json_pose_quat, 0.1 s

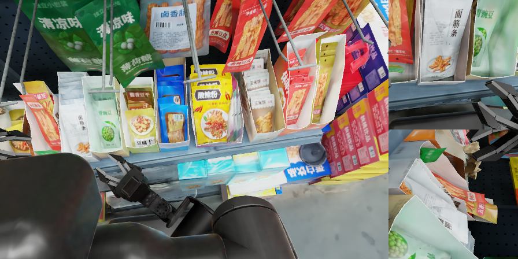R 239 66 63, 66 74 -9, 75 -67 0, 38. L 278 240 160, 19 -41 -89, -98 0 -20, 32. Camera 63 -156 753, 35 -4 -94, -10 -100 1
{"right": {"position": [0.239, 0.066, 0.063], "rotation": [0.276, -0.674, -0.301, -0.616], "gripper": 0.038}, "left": {"position": [0.278, 0.240, 0.160], "rotation": [0.076, 0.673, -0.702, 0.218], "gripper": 0.032}}

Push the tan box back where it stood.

{"right": {"position": [0.235, 0.065, 0.063], "gripper": 0.040}, "left": {"position": [0.279, 0.241, 0.160]}}
